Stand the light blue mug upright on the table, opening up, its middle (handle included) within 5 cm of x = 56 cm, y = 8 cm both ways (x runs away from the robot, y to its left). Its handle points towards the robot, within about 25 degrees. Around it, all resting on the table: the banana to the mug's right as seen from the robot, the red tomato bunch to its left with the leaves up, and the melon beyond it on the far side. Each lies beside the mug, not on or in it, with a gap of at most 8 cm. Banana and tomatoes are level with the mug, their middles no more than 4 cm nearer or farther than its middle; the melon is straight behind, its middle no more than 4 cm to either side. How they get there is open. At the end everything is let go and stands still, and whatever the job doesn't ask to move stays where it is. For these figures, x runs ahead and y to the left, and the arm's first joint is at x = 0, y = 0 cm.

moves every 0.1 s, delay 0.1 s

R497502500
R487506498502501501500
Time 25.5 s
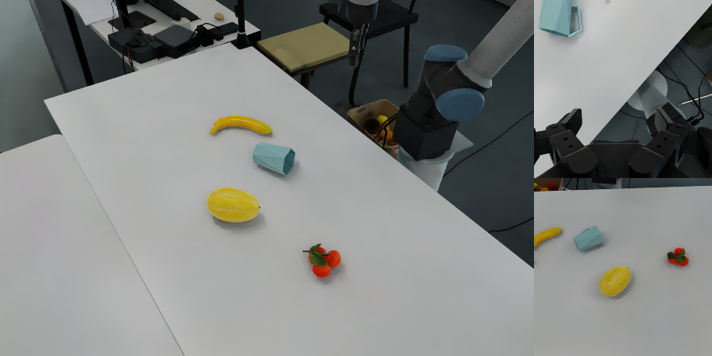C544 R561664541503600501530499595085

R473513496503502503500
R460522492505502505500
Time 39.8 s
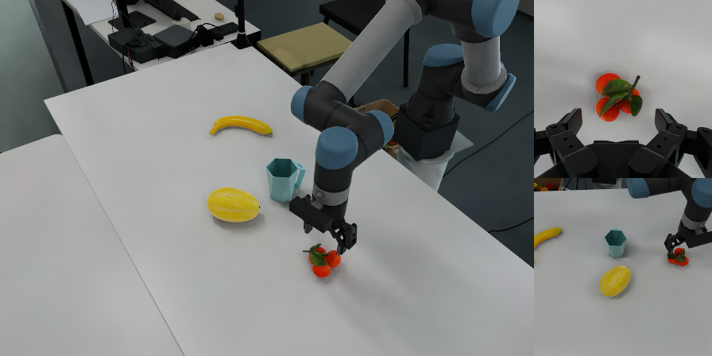C544 R534716425500600500427500568085

R501502500
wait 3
R501507500
R501513500
R500517500
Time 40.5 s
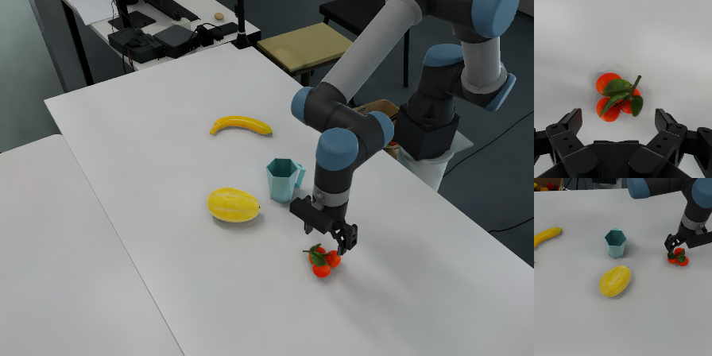C544 R534717425500600500427500568085

R500517500
R500517500
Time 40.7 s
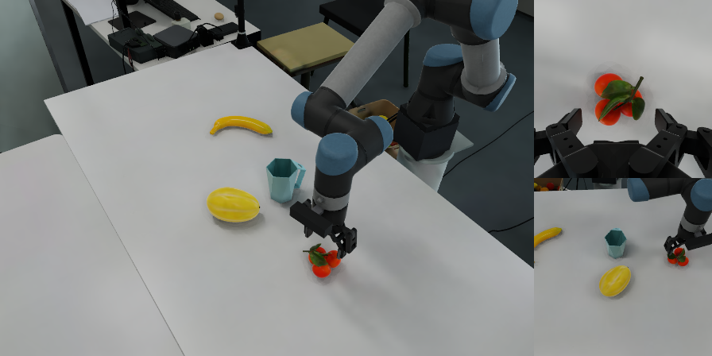C544 R534720425500600500427500568085

R500514501
R500515501
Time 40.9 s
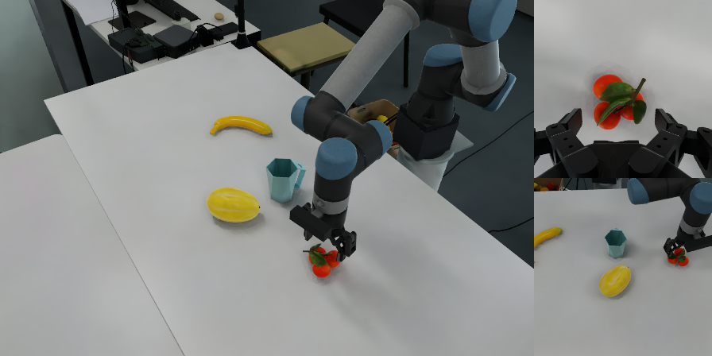C544 R534723425500600500427500568085

R500515501
R500518501
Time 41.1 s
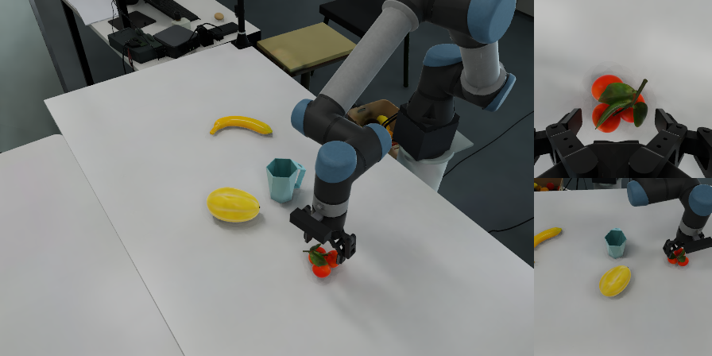C544 R534725425500600500427500568085

R500517501
R500518501
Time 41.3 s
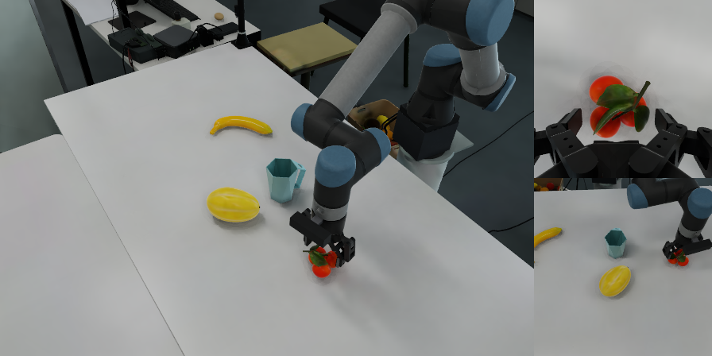C544 R534728425500600500427500568085

R500514500
R500511500
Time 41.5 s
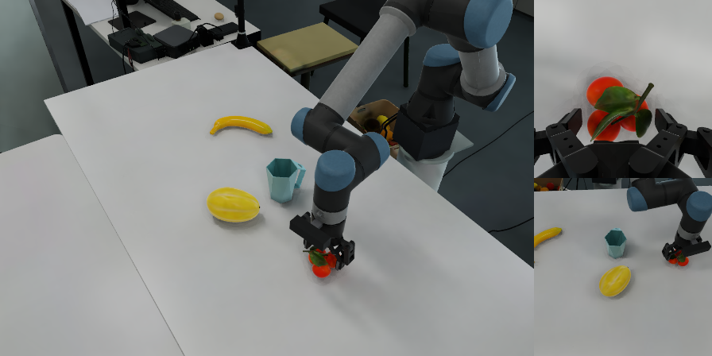C544 R534731425500600500427500568085

R500508500
R500505501500501500460
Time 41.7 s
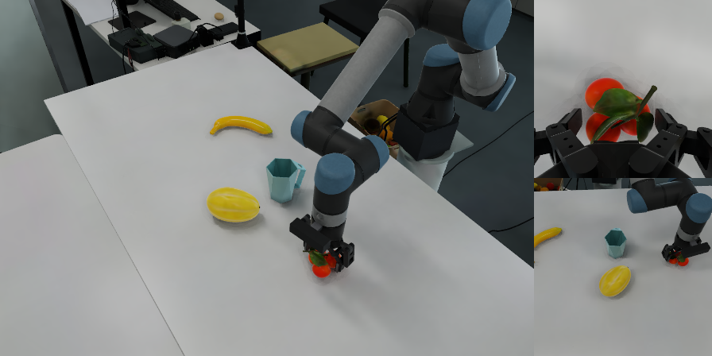C544 R534733425500600500426500568085

R499502501500501500460
R499499501500501500460
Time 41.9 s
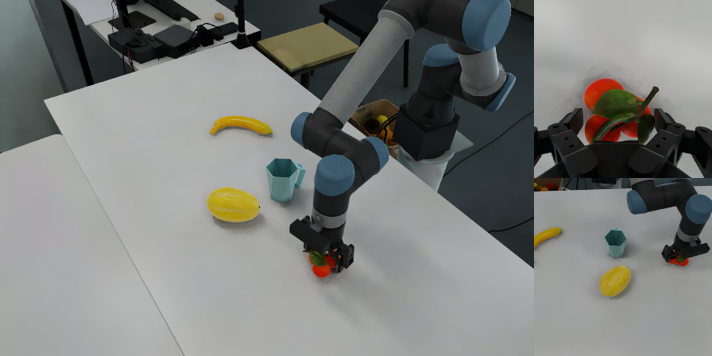C544 R534733425500600500427500568077

R499499500500500500460
R500498500500500500460
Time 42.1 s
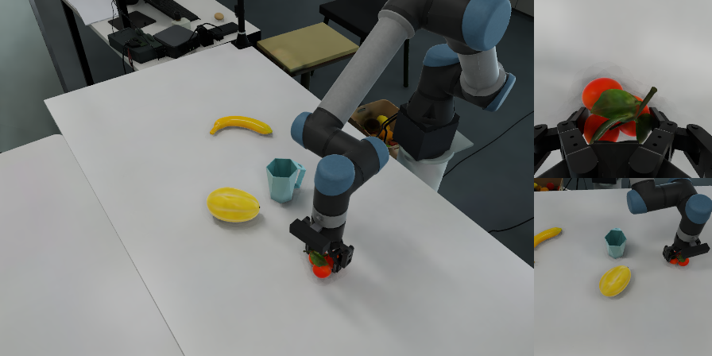C544 R534733425500600500427500568070

R499498501500500500460
R499494501500500500460
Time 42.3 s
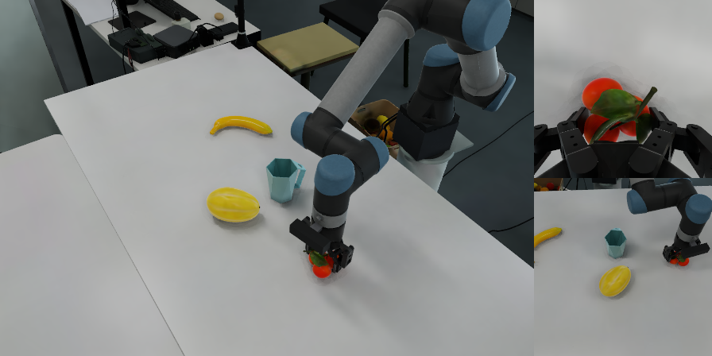C544 R534733425500600500427500568070

R499491500
R499481501
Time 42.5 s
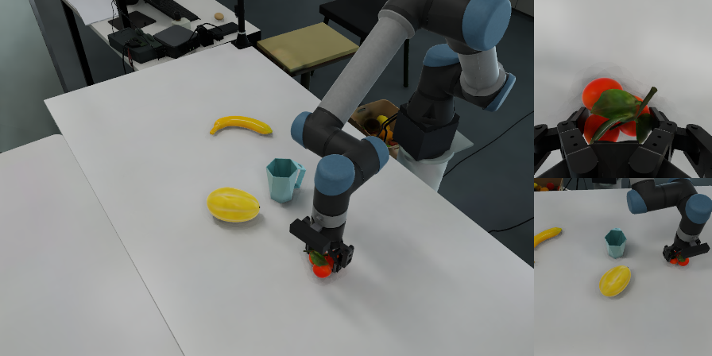C544 R535733426500600500427500568070

R498473501
R497465510499496500490
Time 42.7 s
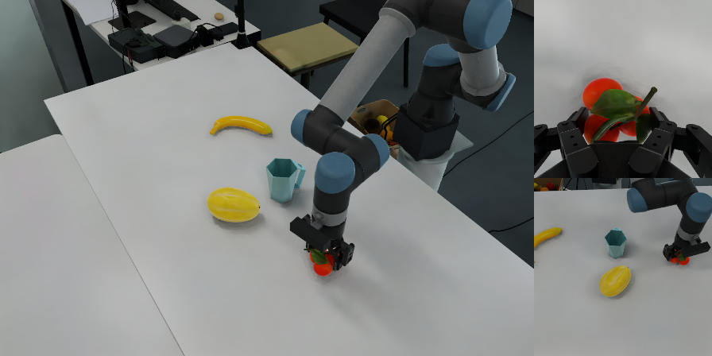C544 R535730426501600501427500568070

R494462518499492501490
R493465523499489501490
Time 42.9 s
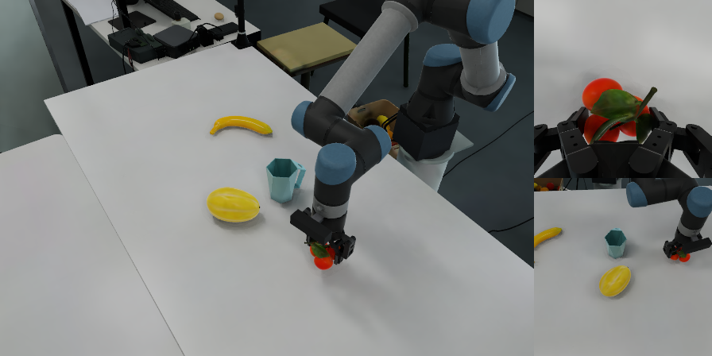C544 R534725428501600501425500566070

R494469521500490501490
R496482513500494500490
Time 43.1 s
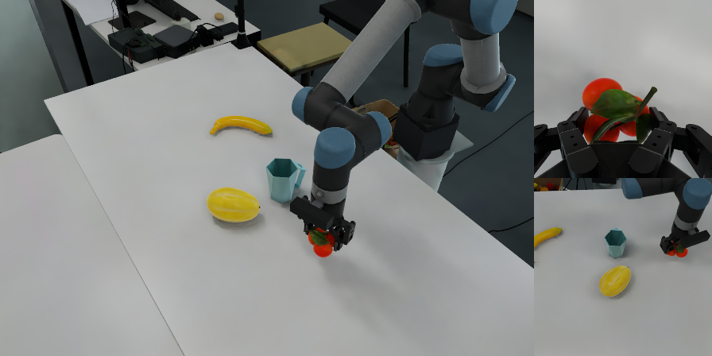C544 R534719432500600500420500560070

R497490506
R498496501
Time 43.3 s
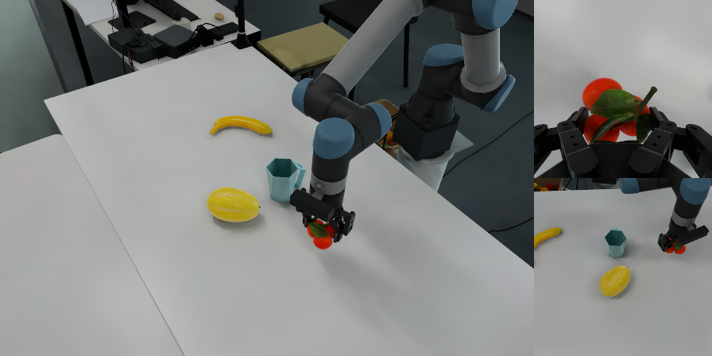C544 R533716434500600501418500557070

R498496501
R498497501
R498497501
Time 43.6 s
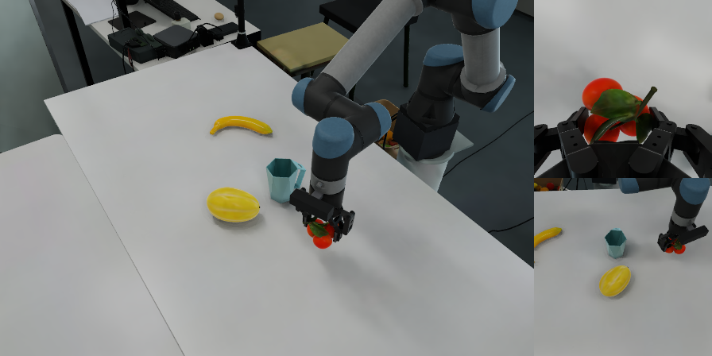C544 R533716434500600501418500557070

R499498500
hold
